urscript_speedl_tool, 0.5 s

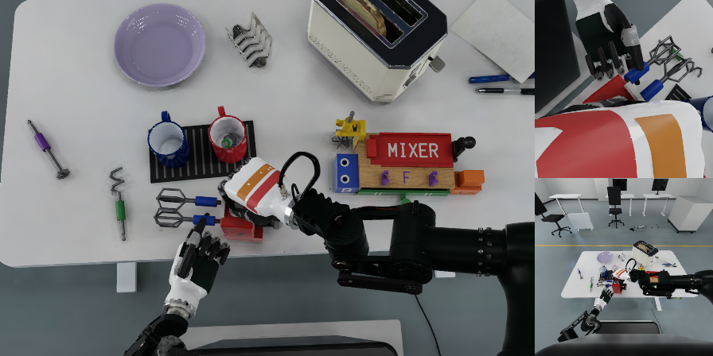R -59 921 195, -51 84 -20, -70 -26 67, 0, tips -48 117 191, -56 143 211, -55 106 159, -75 108 152, -96 111 146. L -111 952 184, 5 -41 91, 4 91 41, 30, tips 34 110 188, 39 173 197, 42 129 142, 58 138 132, 77 146 123. Camera 1075, 0 97 26, 100 0 0

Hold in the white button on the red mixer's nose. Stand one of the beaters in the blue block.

speedl(in_tool([0.000, 0.000, 0.002, 0.00, 0.00, 0.00]), a=5) # right
rq_move(255) # right
set_thumb([0.000, 0.000, 0.000]) # right
set_index([0.000, 0.000, 0.000]) # right
set_middle([0.000, 0.000, 0.000]) # right
set_ring([0.000, 0.000, 0.000]) # right
set_little([0.000, 0.000, 0.000]) # right
speedl(in_tool([0.000, -0.001, 0.002, 0.00, -0.01, -0.01]), a=5) # left
rq_move(250) # left
set_thumb([0.001, 0.016, -0.002]) # left
set_index([0.001, -0.015, -0.003]) # left
set_middle([0.000, 0.000, 0.000]) # left
set_ring([0.000, 0.000, 0.000]) # left
set_little([0.000, 0.000, 0.000]) # left
